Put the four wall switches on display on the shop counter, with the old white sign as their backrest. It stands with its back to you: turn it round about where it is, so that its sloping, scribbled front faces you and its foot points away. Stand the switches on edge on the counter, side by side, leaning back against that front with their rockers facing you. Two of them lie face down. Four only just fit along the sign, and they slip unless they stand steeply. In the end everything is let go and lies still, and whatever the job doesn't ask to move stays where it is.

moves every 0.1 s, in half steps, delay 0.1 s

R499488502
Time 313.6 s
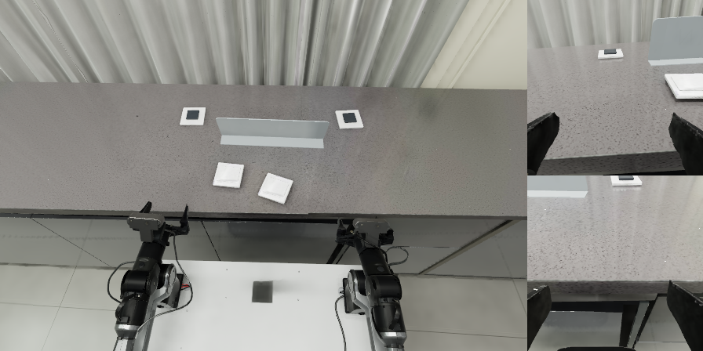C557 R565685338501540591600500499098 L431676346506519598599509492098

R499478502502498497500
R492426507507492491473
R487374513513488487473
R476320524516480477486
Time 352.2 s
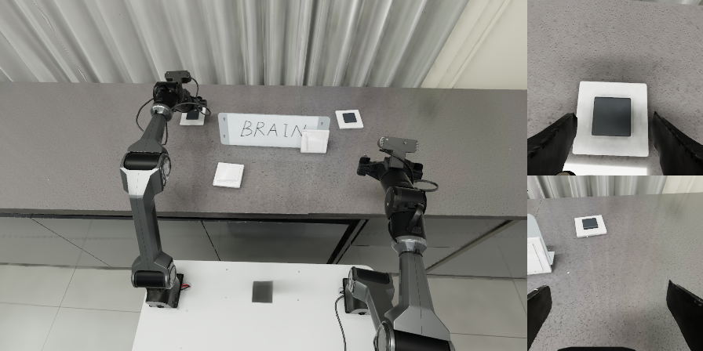C557 R578651366518552584598496481097 L433679444500582557600500500065

R501506498
R501504498
hold
hold
L499506502
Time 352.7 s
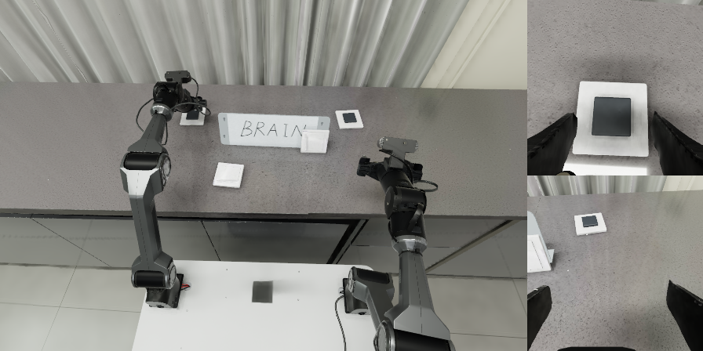C557 R578651366518553583598496481097 L432679444500582557600500500065

L498512503
L498528509
L498542516
L497550520
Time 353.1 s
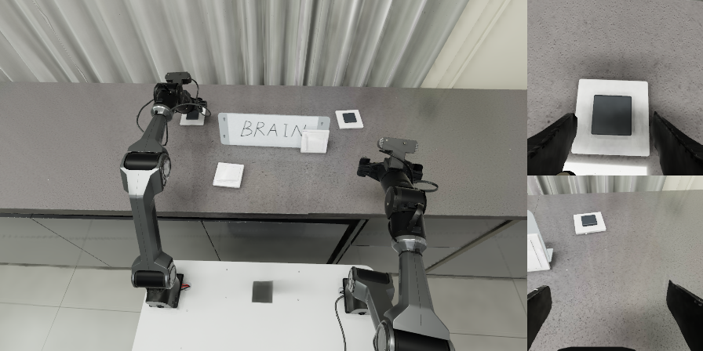C557 R578652366518553583598496481097 L432681444500583557600500500065

L495552519
L496536515
L499520512
L500508510
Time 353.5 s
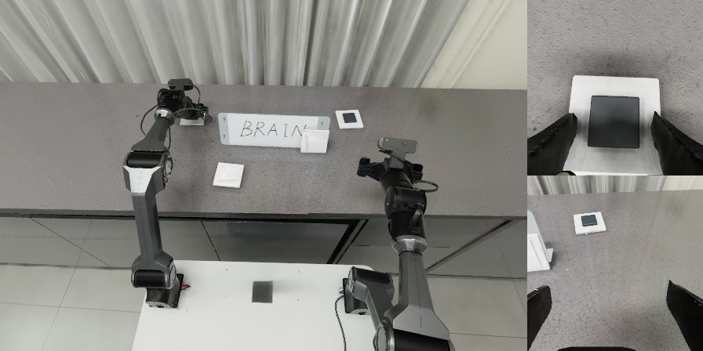C557 R578652366518553583598496481097 L432688446500583556600500500065

L501502508
L501502506
L501502506
L501502506503500500460
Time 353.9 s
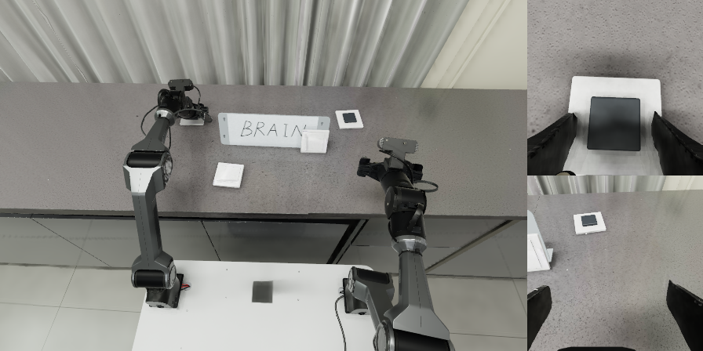C557 R578652366518553583598496481097 L432688446500583556600500500065

L501502506503500500460
L499502504503500500460
L500502503500500500460
L502502501500500500460
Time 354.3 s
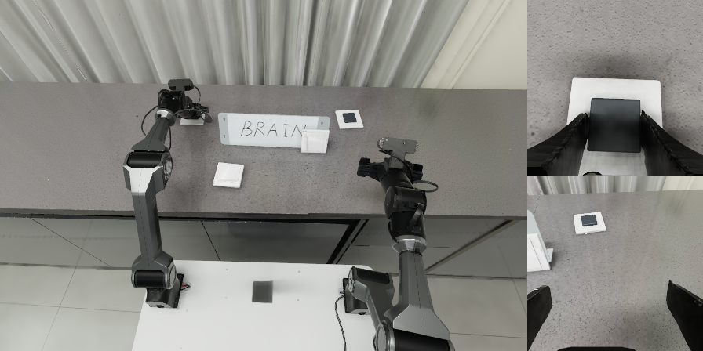C557 R578652366518553583598496481097 L432688447500582557600500500044

L500502500500500500460
R502496507504498495500 L500492497
R506490512506498489500 L499484494
R499462537522488469500 L501456486
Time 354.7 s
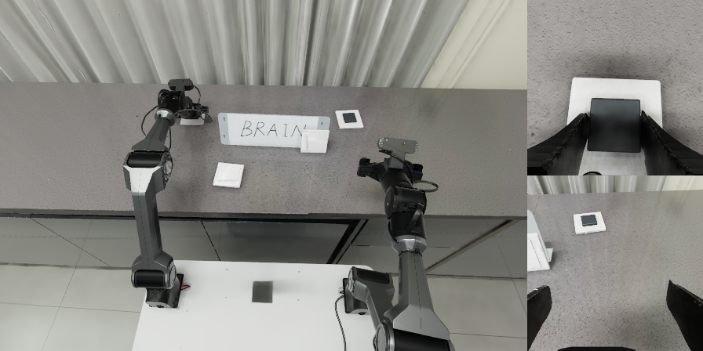C557 R578652366518553583598495482097 L432688447500582557600500500044

R490438561537478450500 L503430477
R449422572551458438500 L512394471506500495490
R409416574558442436500 L519364472516498492490
R361428551553424442500 L535334459526498482490
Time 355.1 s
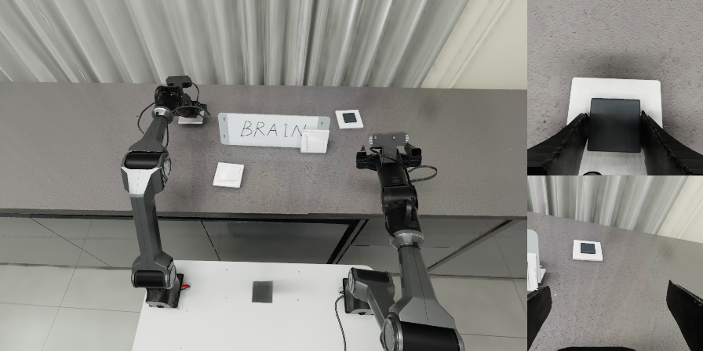C557 R576644375517532593596473492097 L432681443500583556600500500044

R330442532549414447500 L552318447530496475490
R309472498538406458500 L573322425527496462490
R298496472528400464500 L587334411523498454490
R309520440517402472500 L605368394511498443490
